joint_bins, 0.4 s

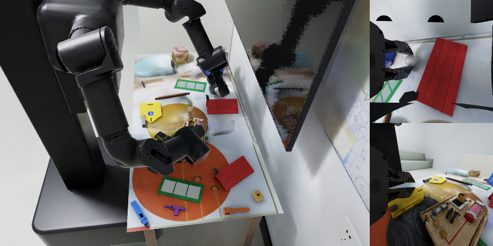R joints -19 -37 57 -86 -55 57 47, 154 -28 60, -49 74 -47, 38 -31 -87, 17. L joints -77 19 -134 -62 53 56 -6, 502 333 25, 27 47 -84, -93 -11 -36, 43. Camera 194 -895 1032, 7 70 -71, 100 -9 0

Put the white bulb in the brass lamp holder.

128 128 128 128 128 128 128 39 109 139 129 98 134 141 133 0
